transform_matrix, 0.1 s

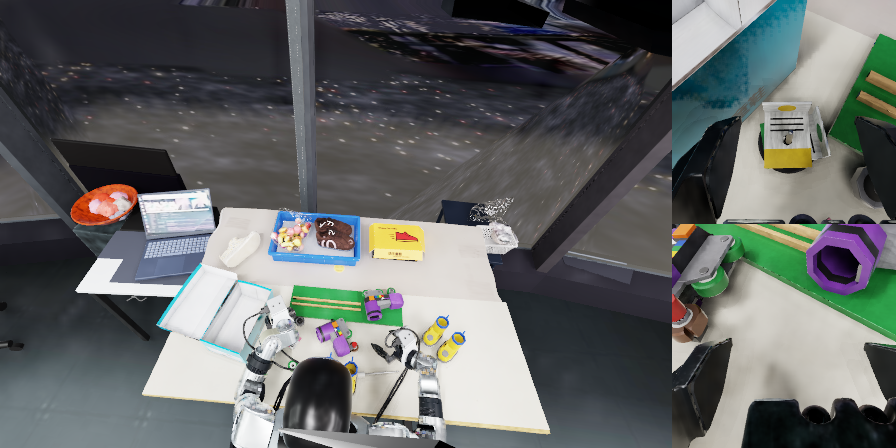R 317 -166 39, 59 67 -45, 69 -71 -15, 83. L 348 195 67, 65 39 -65, 51 -86 1, 66. Camera -85 -15 1019, 67 5 -74, 11 -99 3
right matrix: 0.421 0.686 0.593 0.317 0.215 -0.711 0.670 -0.166 0.881 -0.155 -0.447 0.039; gripper: 0.083
left matrix: 0.557 0.513 0.653 0.348 0.338 -0.858 0.386 0.195 0.758 0.005 -0.652 0.067; gripper: 0.066

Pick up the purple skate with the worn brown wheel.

right matrix: 0.421 0.686 0.593 0.317 0.214 -0.711 0.670 -0.166 0.881 -0.155 -0.446 0.039
left matrix: 0.669 0.158 0.726 0.331 0.105 -0.988 0.118 0.172 0.736 -0.003 -0.677 0.072; gripper: 0.068
